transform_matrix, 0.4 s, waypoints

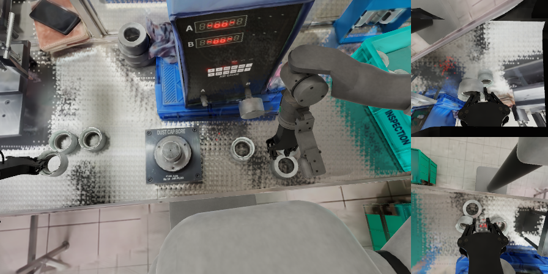R 244 -175 98, -36 -3 -93, -12 99 2, 29. L 301 468 96, 33 -19 -92, 39 92 -5, 10. Camera 131 43 756, 27 -3 -96, -12 -99 0
right matrix: -0.924 -0.122 -0.362 0.244 -0.122 0.992 -0.025 -0.175 0.362 0.021 -0.932 0.098; gripper: 0.029
left matrix: -0.860 0.389 0.330 0.301 0.341 0.920 -0.194 0.468 -0.379 -0.054 -0.924 0.096; gripper: 0.010

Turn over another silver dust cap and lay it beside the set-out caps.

right matrix: -0.919 -0.134 -0.370 0.240 -0.126 0.991 -0.046 -0.177 0.373 0.004 -0.928 0.087
left matrix: -0.861 0.381 0.337 0.296 0.357 0.924 -0.134 0.487 -0.363 0.005 -0.932 0.055; gripper: 0.000
